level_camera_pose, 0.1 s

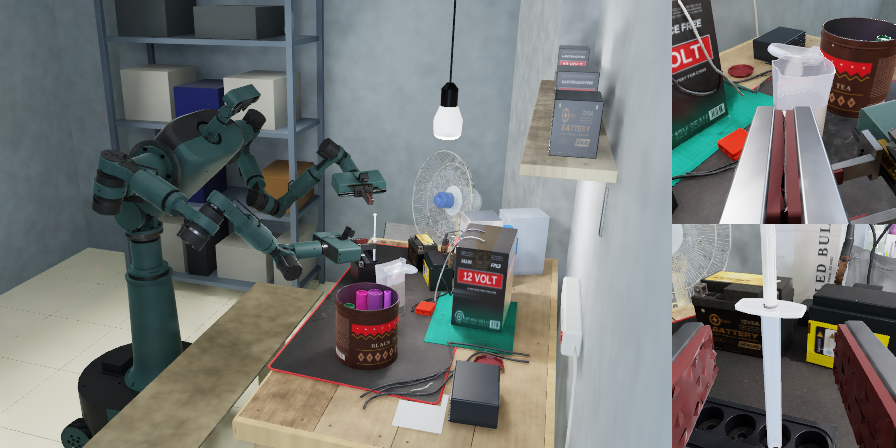R 92 695 1738, 87 10 49, 49 -1 -87, 34. L 99 583 1802, 27 20 -94, -96 0 -27, 0. Camera 832, 0 34 94, 100 0 0
R523674685587510549549499413034 L525646701527520406404500473000

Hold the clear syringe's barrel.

R524674685586510549549500413034 L526646699527517405404500473000
